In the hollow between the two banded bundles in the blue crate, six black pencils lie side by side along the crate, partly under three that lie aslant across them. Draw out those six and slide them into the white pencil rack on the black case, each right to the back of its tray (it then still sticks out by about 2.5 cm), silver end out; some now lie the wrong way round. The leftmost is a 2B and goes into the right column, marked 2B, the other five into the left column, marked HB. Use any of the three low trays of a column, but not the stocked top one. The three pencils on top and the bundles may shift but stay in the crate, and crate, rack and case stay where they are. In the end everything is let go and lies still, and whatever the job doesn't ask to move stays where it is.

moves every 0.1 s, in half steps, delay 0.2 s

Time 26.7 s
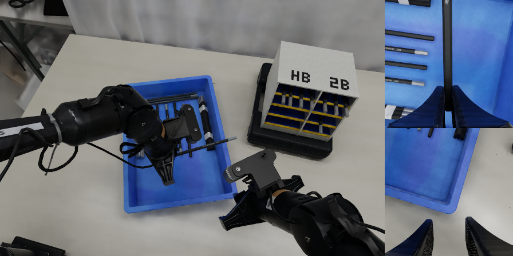C561 R521628282475589539585501552029 L485636305519598508521504402007

R479496482505488503500 L514496505532600494493
R493496489 L512494505534598494493
R496496491 L510494506534596494493
R498496490 L508494506528578495493
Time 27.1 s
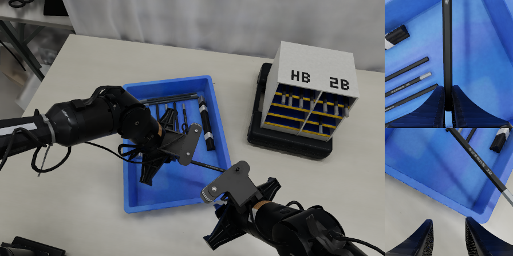C561 R513628278469587538576499565029 L487636305526596508463518409007

R498496492 L505496505523560494493
R499498494 L503496503513532495493
R499498496 L500498502505512497493
hold
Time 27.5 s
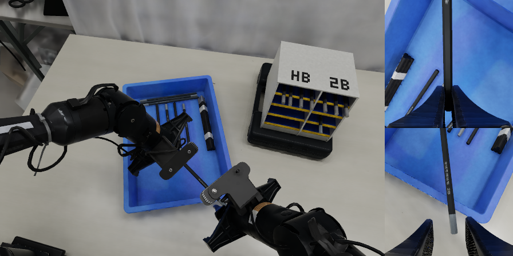C561 R513628277468587538576500565029 L489635305532594509428530437007

hold
hold
hold
R498512499
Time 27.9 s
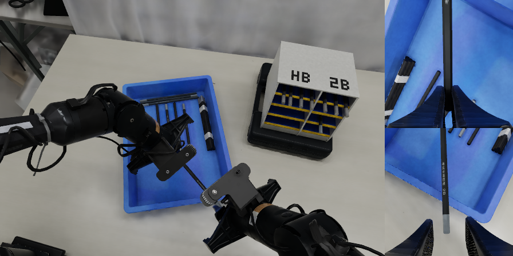C561 R513627277468587538576500565029 L489635306532594509426531440007

R498526499
R496542499502500501500
R496556499
R498550500
R500536502
